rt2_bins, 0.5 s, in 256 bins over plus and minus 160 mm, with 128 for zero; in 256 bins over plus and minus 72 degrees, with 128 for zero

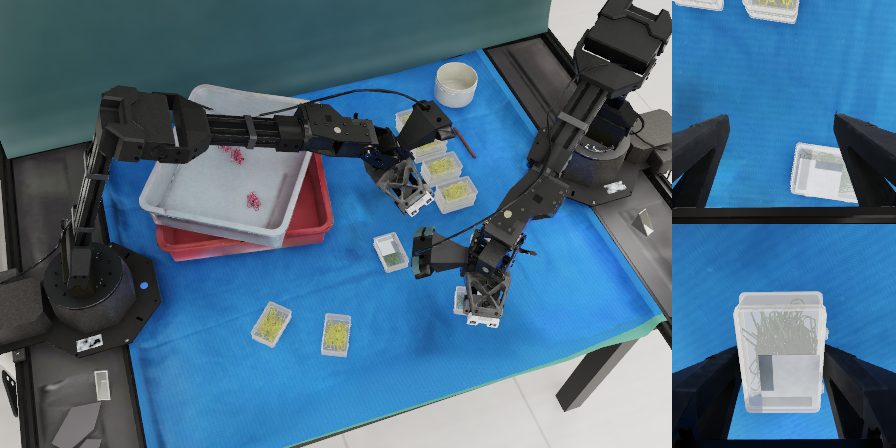R -225 -125 59, 3 -2 -100, 89 -45 3, 41. L -11 -88 110, 7 -47 -88, -99 -17 1, 60. Camera -646 269 1039, 54 -19 -82, -32 -95 1

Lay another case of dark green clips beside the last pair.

0 193 81 140 126 125 157 138 82 233 133 126 127 144 0
